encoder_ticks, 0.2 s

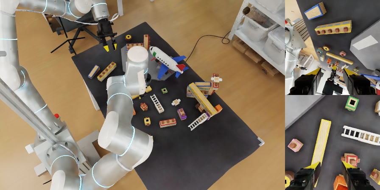R joints 38 -50 -8 109 -37 34 56, 542 -31 83, -1 0 -100, 13 -99 0, 45. L joints -14 -28 37 96 -21 13 -77, 556 287 187, -21 -79 -58, 94 0 -34, 45. Camera 181 -611 1260, 28 41 -87, 83 -56 0
2477,1484,1958,3290,1629,2438,2683,45,1885,1728,2474,3146,1807,2199,1177,45

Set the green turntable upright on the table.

2450,1469,1922,3200,1645,2414,2700,46,1885,1728,2474,3146,1807,2199,1177,46
